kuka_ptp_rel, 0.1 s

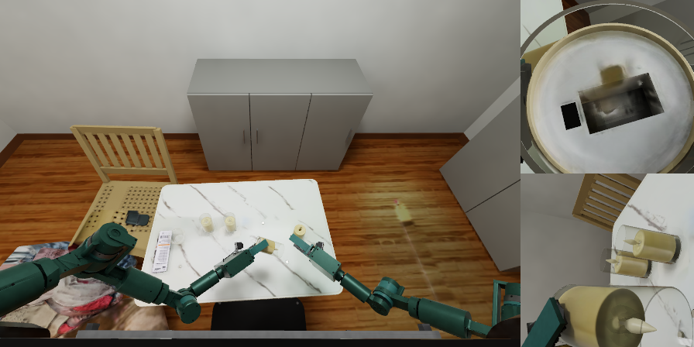R joints -100 71 47 -65 23 -37 67, 335 -132 195, 68 71 -18, 6 -29 -95, 79. L joints 48 94 -145 57 55 -58 -23, 331 -6 175, 60 -78 -20, -19 -38 91, 52. Torso joints 140. Base. Camera 60 0 984, 59 0 -81, 0 -100 1

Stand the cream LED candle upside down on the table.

R: PTP_REL {A1 -0.61, A2 -0.73, A3 1.19, A4 -2.61, A5 0.29, A6 3.95, A7 -3.47}
R: GRIP(80.0)
L: PTP_REL {A1 -1.27, A2 -0.57, A3 0.01, A4 1.94, A5 -2.19, A6 1.69, A7 4.70}
L: GRIP(11.9)
